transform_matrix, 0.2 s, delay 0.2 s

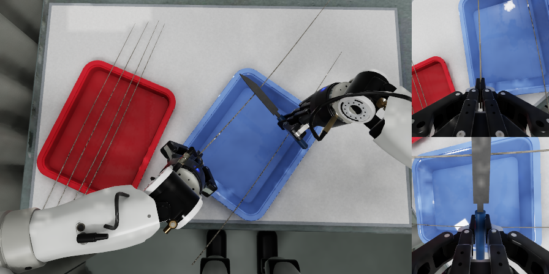R 432 -55 129, -4 43 -90, 74 -59 -31, 16. L 351 138 158, 39 -15 -91, -69 -70 -18, 4. Camera 290 113 837, 15 1 -99, 2 -100 -1
right matrix: 0.668 0.743 -0.041 0.432 0.685 -0.592 0.425 -0.055 0.291 -0.312 -0.904 0.129; gripper: 0.016
left matrix: 0.612 -0.686 0.393 0.351 -0.694 -0.705 -0.148 0.138 0.379 -0.182 -0.907 0.158; gripper: 0.004

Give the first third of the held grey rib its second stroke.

right matrix: 0.671 0.742 0.006 0.409 0.695 -0.632 0.343 -0.046 0.258 -0.225 -0.939 0.185; gripper: 0.000
left matrix: 0.618 -0.666 0.417 0.310 -0.636 -0.736 -0.232 0.166 0.461 -0.122 -0.879 0.135; gripper: 0.002
